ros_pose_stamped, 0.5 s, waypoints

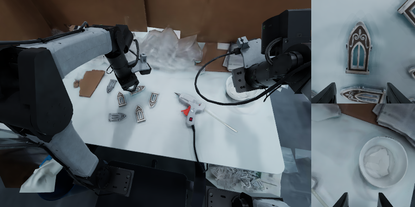R 360 -191 168, 51 -1 -86, 30 -94 19, 31. L 360 208 67, 3 -2 -100, -79 -62 -1, 53. Camera 55 -1 556, 42 16 -89, 18 -98 -9
right_pose: {position: {x: 0.3603, y: -0.1907, z: 0.1680}, orientation: {x: 0.950, y: 0.172, z: 0.257, w: 0.053}}
right_gripper: {position: 0.0312}
left_pose: {position: {x: 0.3599, y: 0.2075, z: 0.0666}, orientation: {x: 0.899, y: -0.437, z: 0.018, w: 0.001}}
left_gripper: {position: 0.0528}

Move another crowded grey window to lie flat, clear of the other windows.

right_pose: {position: {x: 0.3601, y: -0.1909, z: 0.1689}, orientation: {x: 0.950, y: 0.169, z: 0.259, w: 0.052}}
right_gripper: {position: 0.0321}
left_pose: {position: {x: 0.3098, y: 0.2241, z: 0.1720}, orientation: {x: 0.949, y: -0.288, z: 0.121, w: 0.034}}
left_gripper: {position: 0.0540}
